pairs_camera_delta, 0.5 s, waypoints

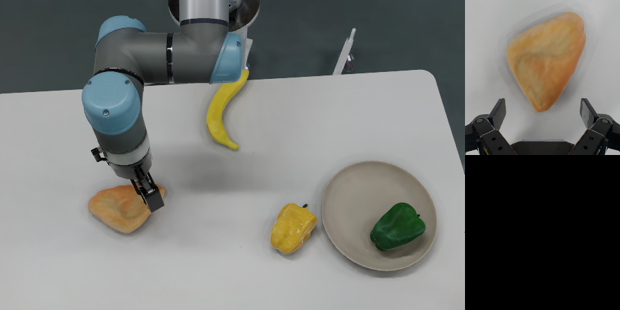R -171 61 990, -1 46 89, -54 -75 38, 89. Camera 970, 1 -46 -89

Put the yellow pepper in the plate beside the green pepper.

position x=+186 y=+45 z=-45 rotation rx=+0.0 ry=-8.8 rz=-16.2
